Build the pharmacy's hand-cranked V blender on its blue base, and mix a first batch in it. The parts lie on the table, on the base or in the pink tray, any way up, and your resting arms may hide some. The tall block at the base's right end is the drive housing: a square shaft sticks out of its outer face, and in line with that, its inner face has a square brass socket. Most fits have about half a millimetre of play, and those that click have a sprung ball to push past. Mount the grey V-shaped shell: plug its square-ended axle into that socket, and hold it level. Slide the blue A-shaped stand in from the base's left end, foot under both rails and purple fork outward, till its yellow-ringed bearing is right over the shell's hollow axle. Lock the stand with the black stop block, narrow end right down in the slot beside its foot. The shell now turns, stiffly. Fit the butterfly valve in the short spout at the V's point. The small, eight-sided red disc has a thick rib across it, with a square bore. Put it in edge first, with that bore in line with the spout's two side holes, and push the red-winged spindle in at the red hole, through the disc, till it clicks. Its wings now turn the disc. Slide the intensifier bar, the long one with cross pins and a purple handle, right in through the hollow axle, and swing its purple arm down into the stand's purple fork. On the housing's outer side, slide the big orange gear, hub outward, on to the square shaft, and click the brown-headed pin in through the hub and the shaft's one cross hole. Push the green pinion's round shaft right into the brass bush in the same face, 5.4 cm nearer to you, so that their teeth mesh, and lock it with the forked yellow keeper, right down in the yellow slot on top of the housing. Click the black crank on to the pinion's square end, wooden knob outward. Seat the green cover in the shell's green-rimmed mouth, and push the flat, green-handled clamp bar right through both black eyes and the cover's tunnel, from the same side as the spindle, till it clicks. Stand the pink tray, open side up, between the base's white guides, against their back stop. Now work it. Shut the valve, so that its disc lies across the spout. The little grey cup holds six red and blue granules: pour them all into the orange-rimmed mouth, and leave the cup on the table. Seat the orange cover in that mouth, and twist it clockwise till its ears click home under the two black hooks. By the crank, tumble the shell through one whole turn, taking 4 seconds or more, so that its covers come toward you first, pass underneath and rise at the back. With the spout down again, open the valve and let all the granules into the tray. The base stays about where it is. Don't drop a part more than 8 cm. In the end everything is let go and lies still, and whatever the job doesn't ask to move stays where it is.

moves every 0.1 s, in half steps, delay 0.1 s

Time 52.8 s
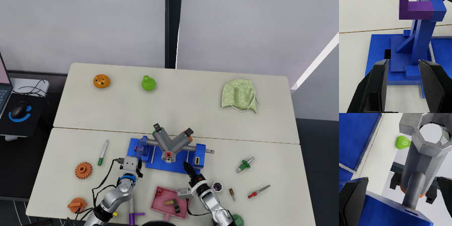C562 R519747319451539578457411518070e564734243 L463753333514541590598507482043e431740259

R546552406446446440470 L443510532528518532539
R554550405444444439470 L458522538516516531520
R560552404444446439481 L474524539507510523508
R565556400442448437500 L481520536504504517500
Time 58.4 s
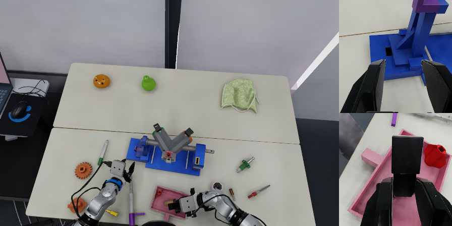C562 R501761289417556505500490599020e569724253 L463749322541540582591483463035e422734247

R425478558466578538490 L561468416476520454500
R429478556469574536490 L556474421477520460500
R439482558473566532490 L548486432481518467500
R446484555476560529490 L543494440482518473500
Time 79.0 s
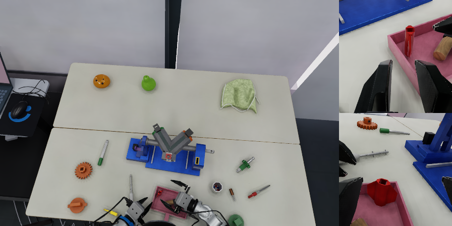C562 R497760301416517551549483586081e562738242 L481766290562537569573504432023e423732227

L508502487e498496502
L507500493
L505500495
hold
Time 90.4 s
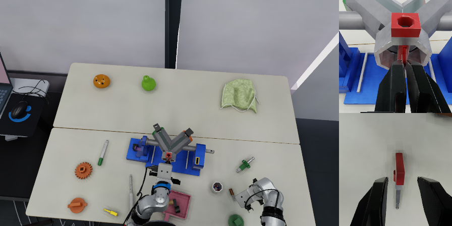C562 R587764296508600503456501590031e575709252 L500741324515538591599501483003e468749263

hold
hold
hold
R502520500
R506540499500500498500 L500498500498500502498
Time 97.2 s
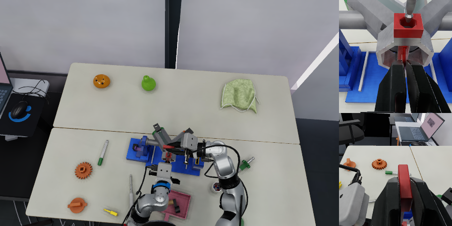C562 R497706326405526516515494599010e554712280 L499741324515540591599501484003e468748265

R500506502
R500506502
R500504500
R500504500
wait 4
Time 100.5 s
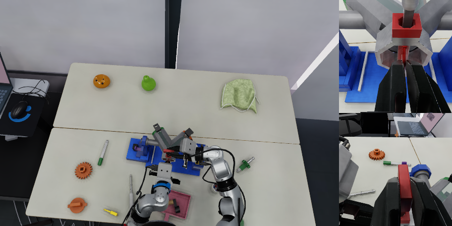C562 R497720328405526517516494598010e554720277 L499741324515540590599501483003e468748265

R500516500
R500516500
R500516500
R500516500
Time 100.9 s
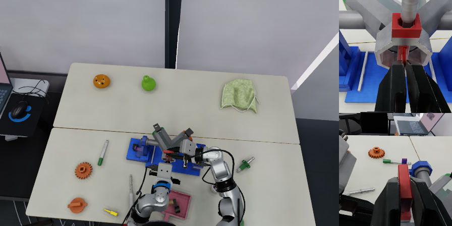C562 R497723328405526517517494598010e554721277 L500741324515540590599501483003e468748265

R500516500
R500518500
R500520502
R500522500
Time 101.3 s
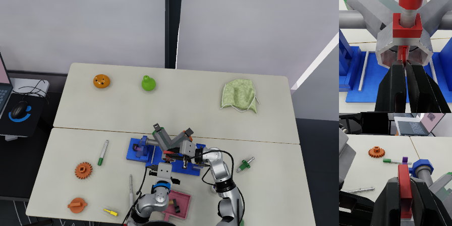C562 R497723328405525517515493599010e553722277 L499741324514540591599502483003e468748265

R500526502
R502530502494502497491
R500500500500500500491
hold
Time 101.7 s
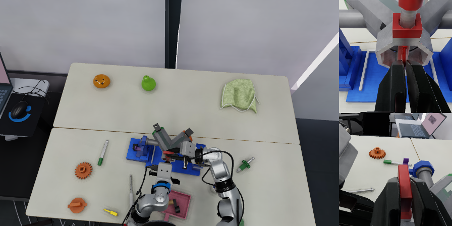C562 R497724328404524516514491599010e553722276 L499741324514540590599502484003e467748265

hold
hold
hold
hold
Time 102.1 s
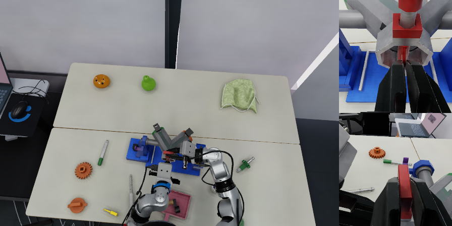C562 R497724328404524516515492599010e553722276 L499741324514540591599502484003e467748265

R500502500499502496491
R500508500
R502514500497502495491
R502518500
R502522502
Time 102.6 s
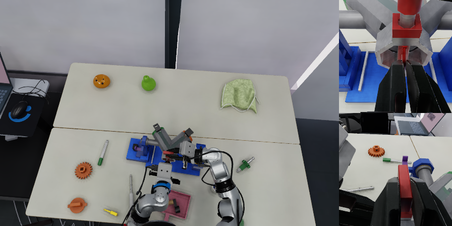C562 R497725328405526517516492598010e553723276 L499741324515540590599501483003e468748265

R502520502
R502520502
R502516500
R502514500
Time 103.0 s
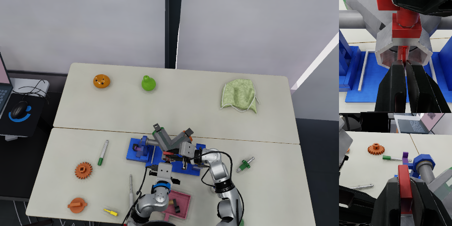C562 R497727328405526517516493598010e553723276 L499741324515540590599501483003e468748265

R504510501
R504512503496502497491
R504514503494502497491
R504516501494502497491
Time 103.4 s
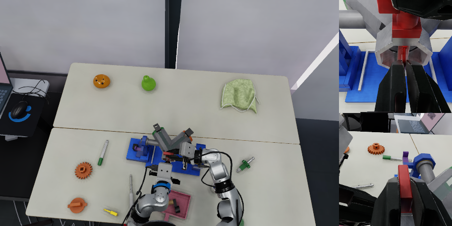C562 R497727328405526517516492598010e553723276 L499741324515540590599501483003e468748265

R504516501494502497491
R504516501495502495491
R504516501495502495491
R504516501494502497491
R504514501
R504514501
R504514501494502497491
R504514501494502497491
R502508500498500498516 L500498500500500500514
R500502500500500500516 L500498500500500500511
R500500500500500500513 L498518488500500500508
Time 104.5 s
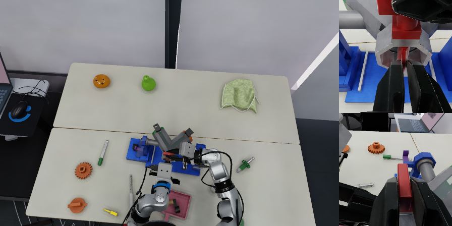C562 R497729328405527517516493598022e553723276 L500740324515539591599501483013e467749264

R498494500 L494542475
R498494500 L493558452498502502500
R498494500 L491560438498504502500
R521488495 L471572447488514498500
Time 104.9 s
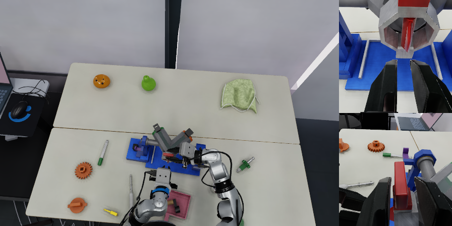C562 R497729328405527517516493599024e554723275 L497750317514542590599501484013e460751258

R542480490504498503500 L455580465479524495500
R557458486 L434570495473524488500
R555440484502494502500 L426558511474520482500
R493430477510480487500 L413530528481512477540
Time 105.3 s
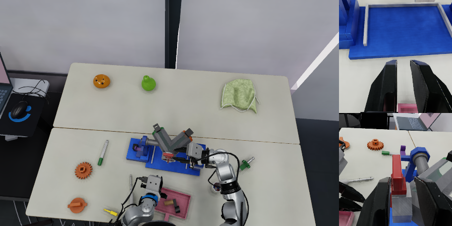C562 R506724327406528518516492598024e556720276 L488762314528552581595494471013e445750251

R429426472518466472500 L402516534486508474540
R381472455526448457500 L399482544494506469540
R373522445532442446500 L392462551500504470536
R382562434541436443512 L397440554509502469524
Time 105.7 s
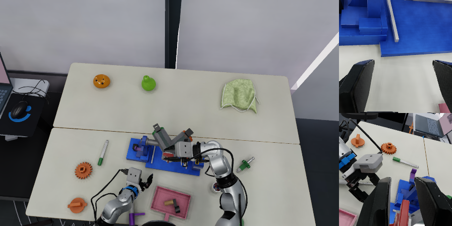C562 R489714319411545497484476596024e550711282 L472762321541551576591478465072e433744250

R393572430550432445512 L401428552512502471510
R412584427554428449507 L414422550518500476500
R424588426556426451500 L422422547519500481500
R444598429557426454500e438482511 L439434546516500484500
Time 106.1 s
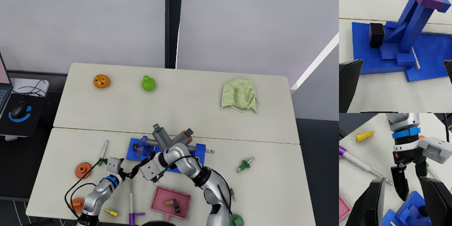C562 R470726305434573481438461568035e537707287 L459751329550538578586468460081e426738252

R455602433559426456500e441484506 L447444545514500488500
R470610443554430461500 L460462541509500491500
R477612450547434466500 L464476537507498495500
R490604470540448473500 L474490525
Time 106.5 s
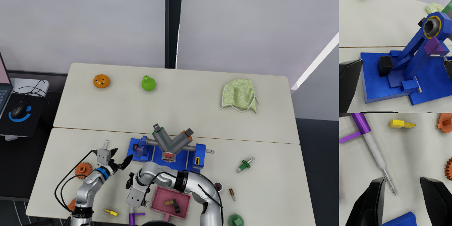C562 R463744293461591484409465521035e527706288 L454743337555528579582464456081e425735257

R493598479533456479500 L478498509
R499588492524472485500 L482498501
R501584496518480488500 L484494502
R502566500511488494500 L484496502
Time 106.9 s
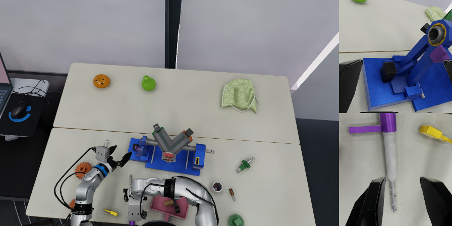C562 R462760289473596492404473495035e521710287 L454743338555528579582464456081e425735258

R500554502507494497500 L484496502
R499532504 L486496502
R499516504 L490498501
R499504504 L494500499
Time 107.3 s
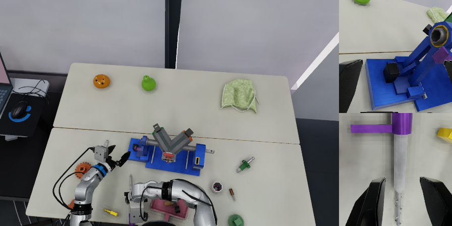C562 R462766289475597494404474491035e520713286 L452743338553528580583465457081e425734258

hold
hold
hold
hold
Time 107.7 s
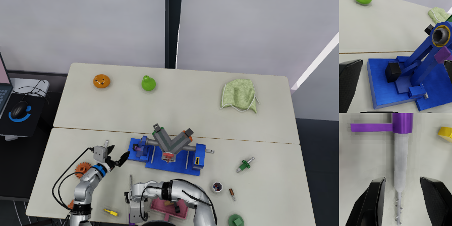C562 R462766289475597494404474492035e520713286 L452743338553528580583465457081e425734258

hold
hold
hold
R494520499
R490540501500500502500
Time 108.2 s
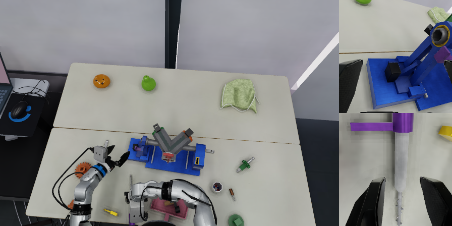C562 R462767289474596494404474492035e519714285 L452743338553528580583465457081e425734258

R492548501
R493544503
R495532503
R497526504
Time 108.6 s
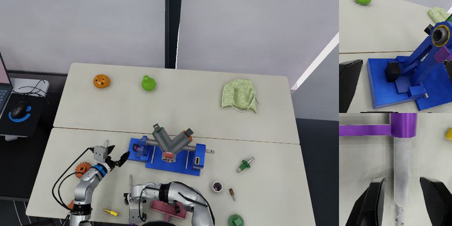C562 R459774289473596494404473492035e517717284 L452743338553528580583465457081e425734258

R498514500500498500465
R502508502500500498465
R504504501500500498478
R504504501500500498486
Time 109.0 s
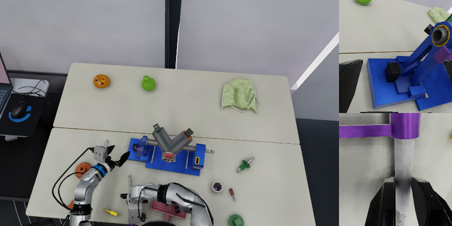C562 R459776289473596494404473492016e515718283 L452743338553528580583465457081e425734258

R502504498500500498486
R502504498500500498486
R504502501
R504502501
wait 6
R500480498
R498456498498500502490
R481434479479512519490
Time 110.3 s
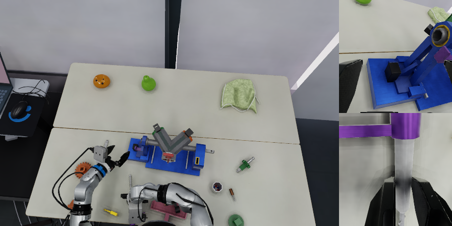C562 R460774289476597495404475491016e517718283 L452743338553528580583465457081e425734258

R459422462460522537490
R444414452442534552490
R436404452435542559490
R440392471430550563490
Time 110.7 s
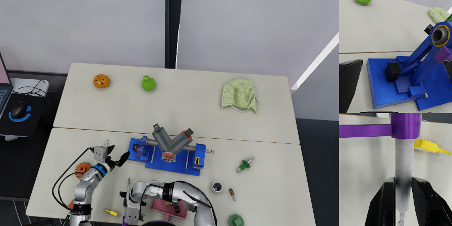C562 R454762283451584477413455519016e522720284 L452743338553528580583465457081e425734258

R445386486430554563490
R460384512431556561490
R474384529431558559490
R489388545431560555490
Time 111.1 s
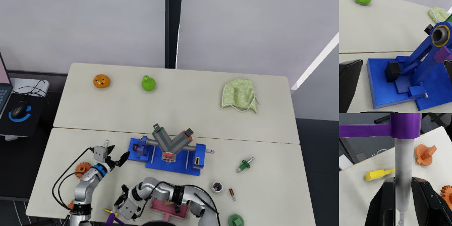C562 R447747284419551472445449566016e529727280 L452743338553528580583465457081e425734258

R504396557430562550490
R524410570431564547490e526550459
R539420576429564544490e521548455
R559442579430566538490
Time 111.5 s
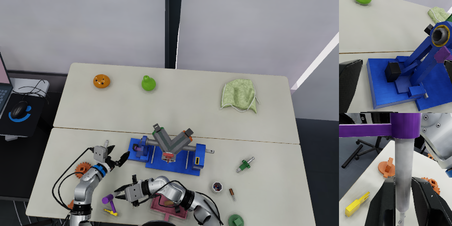C562 R451735296402519494490477597016e534736274 L452743338553528580583465457081e425734258

R570456577428564534490
R582480564430560526490
R587494555430554522490
R582510532437544517490
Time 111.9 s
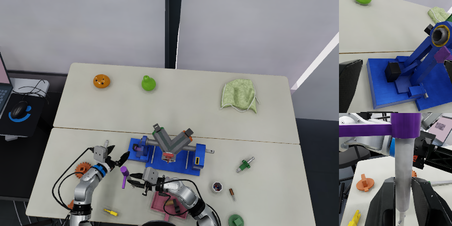C562 R465734309405510528530522593016e537743264 L452743338553528580583465457081e425734258

R576520519443536514490
R559522500454526510490
R548522493463520507490
R530520488475512504490
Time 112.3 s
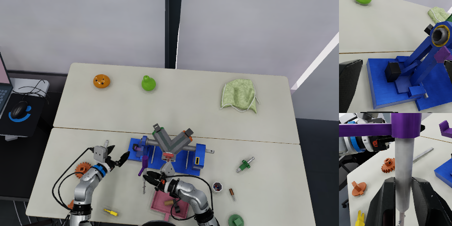C562 R478742312412518544547551572016e538747257 L452743338553528580583465457081e425734258

R518520488483506506490
R505506491493500505490
R497496492
R493488491
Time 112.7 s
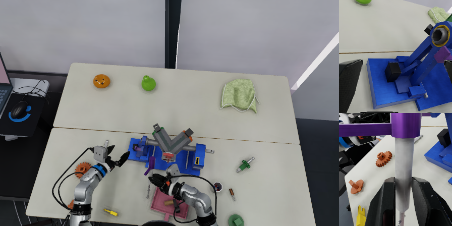C562 R481745311414521546550557566016e538748254 L452743338553528580583465457081e425734258

R491488491503496505490
R491488491503496505490
R493488491503496505490
R493488493
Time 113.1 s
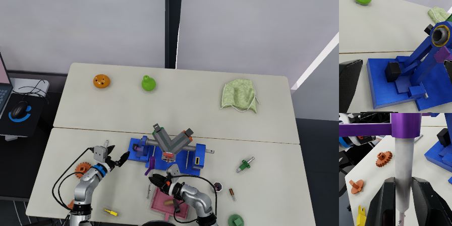C562 R481745311414520546549557566016e539748254 L452743338553528580583465457081e425734258

R495492495
R496496497
hold
hold
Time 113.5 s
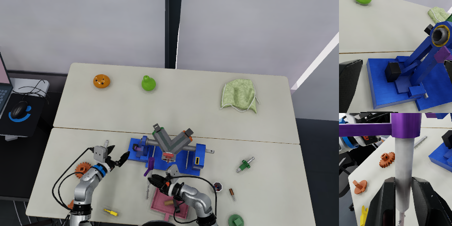C562 R480744310413519545547557567016e539748254 L452743338553528580583465457081e425734258

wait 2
L509482495500504498500
L518464488500508498500
L540446472501518494461
L560434460502526488461
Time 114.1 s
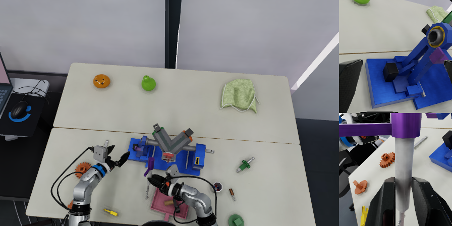C562 R480744310413519545547557567016e539748254 L454739336556528578582465454069e424733258

L578434447500532484474
L588438440501536482493
L588448438500538484500
L581458441500536484500
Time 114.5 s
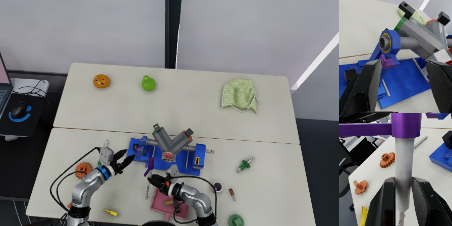C562 R480744310413519545547557567016e538748254 L467728327572523566568460439043e424732259

L570476448498532486500
L563488455498528486500
L547502466499520490500
L538514473499516492500
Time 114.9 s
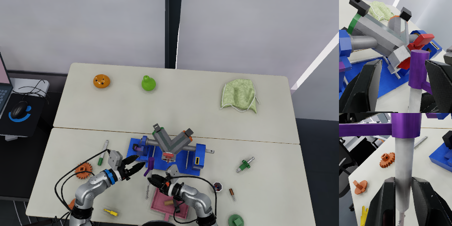C562 R480744310413519545547557567016e538748254 L477725320582518554556456430043e425733260

L522512485499510496500
L511508495
L504502499
L504502499
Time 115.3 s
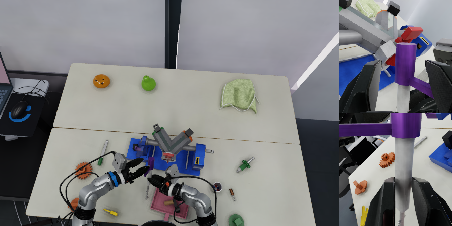C562 R480744310413519545547557567016e538748254 L479727318585516551552455428043e426735259

L504502499
L504502499
L504502499
hold
hold
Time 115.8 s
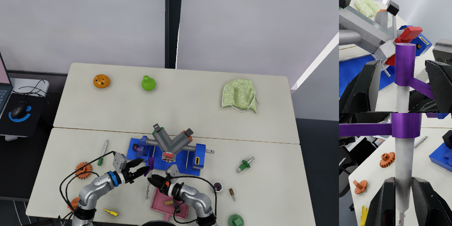C562 R480744310413519545547557567016e538748254 L480727318585516550552454428043e426735260

hold
L519504507501504496500
L536508515503508494500
L542510518501506496500
L535512521
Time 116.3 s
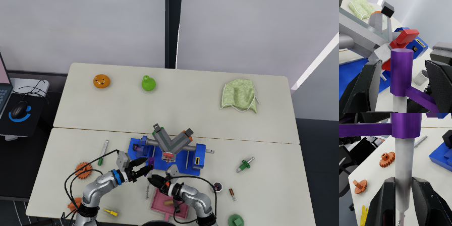C562 R480744310413520545547557567016e539748254 L485727320587512547547454425043e428736262

L528512516
L520512515
L511508510500498502460
L503506505500498502460
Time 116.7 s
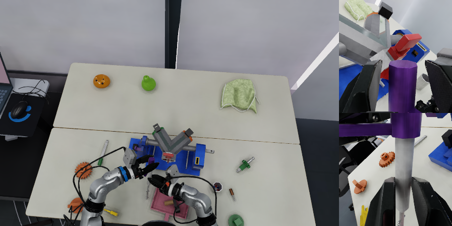C562 R480744310413519545547557567016e539748254 L489728322587513547547453425029e431737265

L500504502500498502472
L500500500500500500479
L500500502500500502479
L500500500500500502479
hold
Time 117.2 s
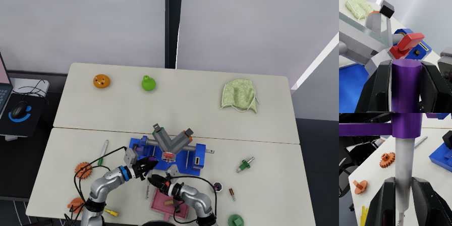C562 R480744310413519545547557567016e539748254 L489728322587513547548454425022e431737266

hold
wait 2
R500502500500500498516
R500502500500500498516
R502502500500500500513
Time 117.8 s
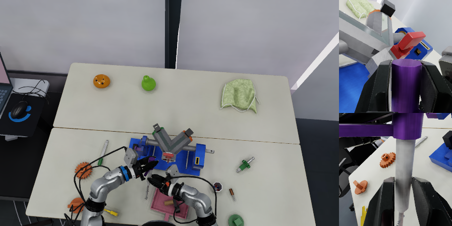C562 R480743310413518545547556568028e538748254 L489730322587516547549454426022e431737266

R502506498 L500492502
R502506498 L500492502
R502506500 L500494502
R502506500 L500496502
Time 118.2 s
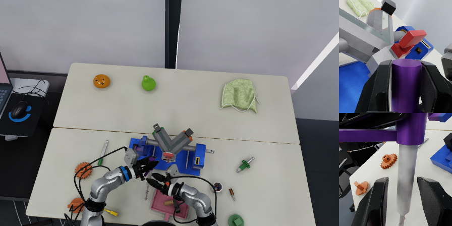C562 R480743310413518545547557568030e539748254 L489729322587515547548454426022e431737266

R513502494
R526498488
R531492482
R531488482
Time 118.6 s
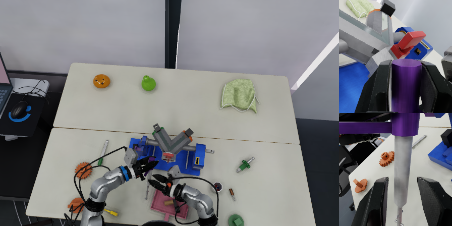C562 R484744308413520545548557567030e540748252 L489729322587515547548454426022e431737266

R518490488
R509492495
R502494498
R500496500
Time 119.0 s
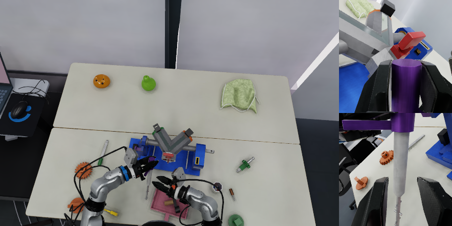C562 R486743307413519545547557567030e542748251 L489729322587514547548454426022e431737266

R500496500
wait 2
R504484499510504497500 L483486506500498498490
R507470497521508495500 L468472512500496498490
R506464499542516490500 L446454526501488494490
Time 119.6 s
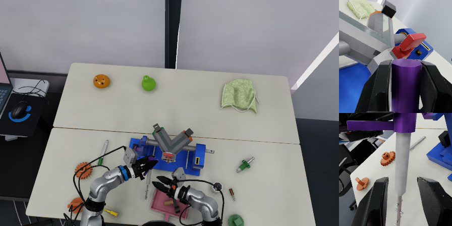C562 R486740306413517546548554570030e542748249 L486727324586514549550455426022e430736266

R503466505557522486500 L434442535500484488490
R499472504565524483500 L415434554501472482490
R495472503567522483500 L405428567501464478490
R496480501565522485540 L394432578500456474490
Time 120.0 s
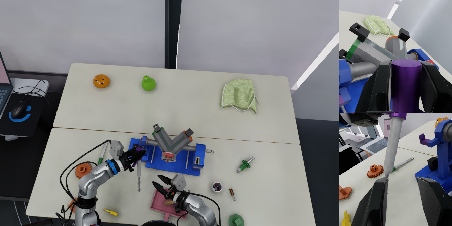C562 R487736307421507562561526575030e544749244 L473716333579507561557452433022e428731268

R496482501565520485540 L385436580496452471490
R496488501561520485539 L375446579495448467490
R496492499561520485520 L372452576493446465490
R494498497559520484508 L364470571490444460490
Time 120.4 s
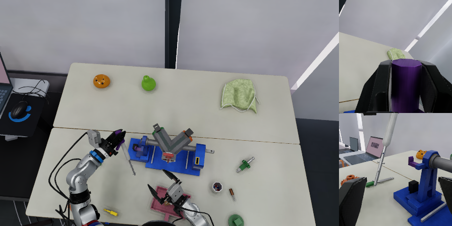C562 R487734308429490570571494571080e544749238 L453707347557497582565440453022e428727272

R495500495559520484500 L361482569486442456490
R493506495559518484500 L358510558479440448490
R493514493557518486500 L359530552475440446490
R491522493546512488500 L375562537470444441490
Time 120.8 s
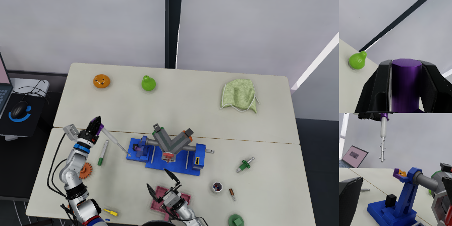C562 R488734309437472572577467554081e542749237 L429707358522496597557419484022e430726275

R489526490534508491500 L391582529468446441490
R491520491519502495500 L429600514468456443490
R493510491508500497500 L454604508469462449490
R493502493 L488596498474474458490
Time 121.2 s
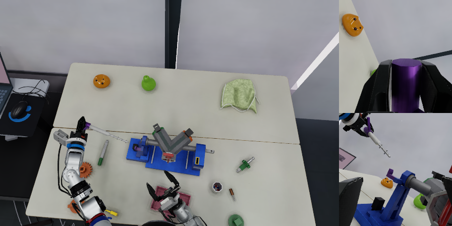C562 R487738309439464570578457546081e541750239 L414724361494514599526405515022e435729277

R493500493 L505590497477480466490
R493500493 L523574495485488478490
R495500495 L531556496490492484490
R497500495 L533538497495496493490
